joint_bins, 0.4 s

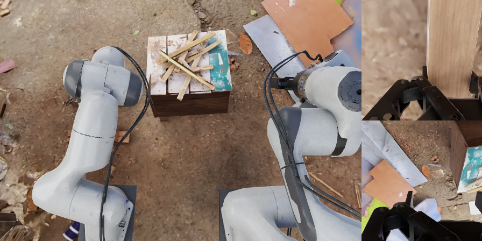R joints 6 -65 -15 -160 -16 124 1, 345 -322 638, 48 -1 -88, 2 100 0, 88. L joints -14 64 21 -108 -63 161 -36, 515 404 41, 0 3 -100, -100 -5 0, 53. Camera -37 -22 1402, 32 2 -95, 4 -100 -1

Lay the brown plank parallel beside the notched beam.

129 127 128 128 127 128 128 254 128 128 129 128 127 128 128 37
